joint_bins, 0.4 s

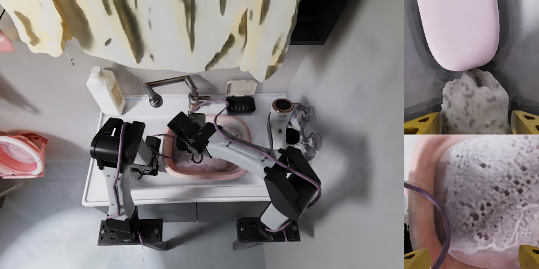R joints 48 94 66 -39 16 47, 283 19 117, 46 10 -88, -1 -99 -12, 63. L joints -11 120 32 10 -21 -4, 275 236 -108, 27 30 -91, -3 -95 -32, 50. Camera -106 3 907, 47 -2 -88, -2 -100 1

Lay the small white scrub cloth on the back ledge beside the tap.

128 128 128 128 128 128 171 129 128 129 127 129 129 102
